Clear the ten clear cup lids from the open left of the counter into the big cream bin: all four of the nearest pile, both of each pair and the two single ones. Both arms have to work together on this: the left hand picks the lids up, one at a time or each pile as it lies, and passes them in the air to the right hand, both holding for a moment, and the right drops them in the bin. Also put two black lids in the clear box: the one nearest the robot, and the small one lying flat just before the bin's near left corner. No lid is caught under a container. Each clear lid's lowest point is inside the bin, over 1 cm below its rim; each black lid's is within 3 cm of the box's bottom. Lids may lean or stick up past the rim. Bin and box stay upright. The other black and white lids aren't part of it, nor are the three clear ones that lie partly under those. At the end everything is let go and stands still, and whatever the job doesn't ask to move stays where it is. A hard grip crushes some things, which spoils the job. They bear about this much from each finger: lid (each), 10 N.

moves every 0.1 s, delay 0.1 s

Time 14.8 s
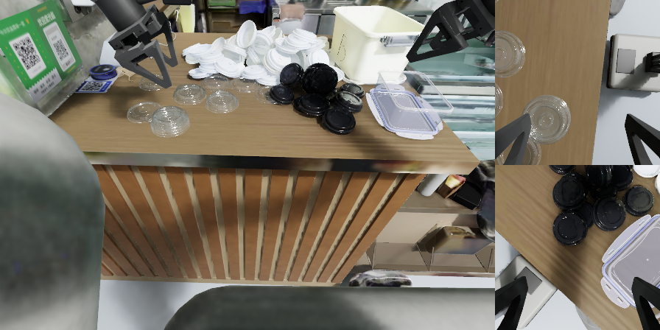C545 R572545362464583542576501565089e613522269 L460555358543590505509501400082e411526272

B520502502
B520502502
B520502502
B519501503
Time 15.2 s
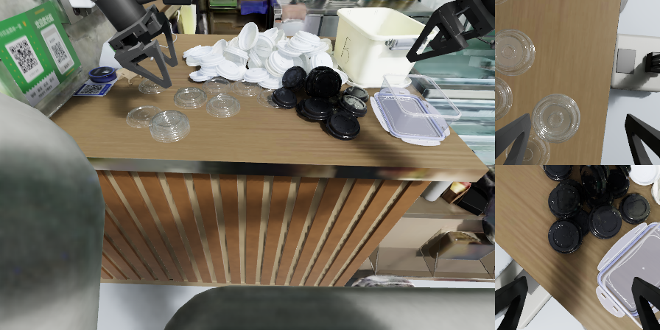C546 R579544362465583542577501564089e618520268 L467554360543590504507501400082e417525275

B519501503
B519501503
B519502502
B520502502
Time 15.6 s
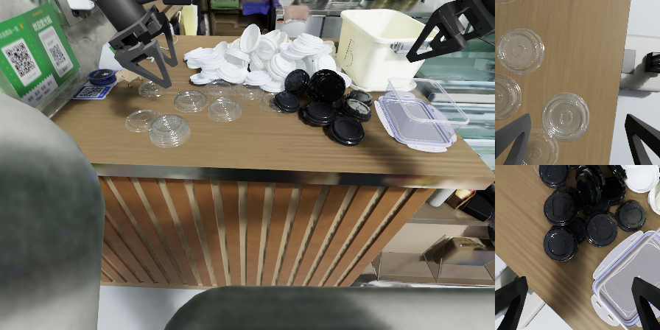C545 R578542362464583542577501564089e618519268 L465552359543590504508501400082e416523274

B520502502
B520502503
B520502503
B519502503
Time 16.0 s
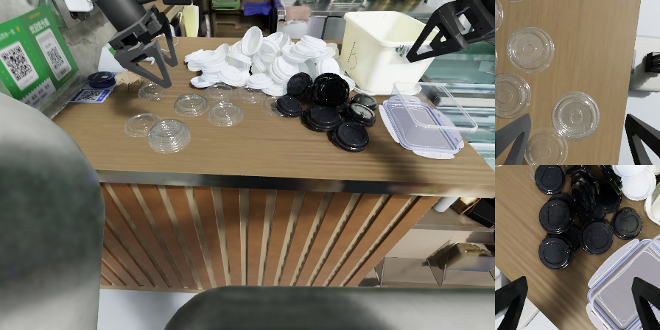C545 R573538365464583542577501564089e613515271 L461548363543590504507501400082e412519278

B519502502
B519502502
B519502502
B519502503
